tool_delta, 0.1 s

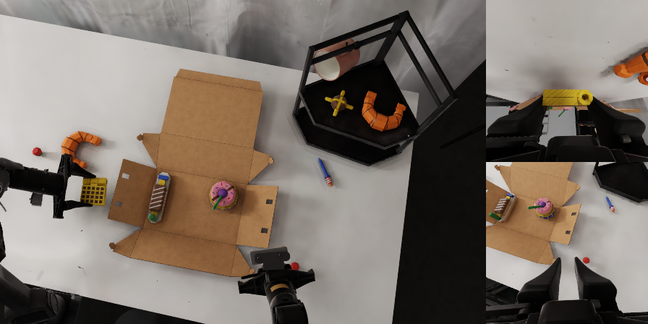R 65 1110 74, -8 86 50, 99 0 16, 25. L -408 1221 275, 72 70 -1, 4 -2 100, 73. Camera 1272, 0 96 28, 100 0 0

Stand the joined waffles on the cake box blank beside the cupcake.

R500500500500500500501 L479514494507517516459
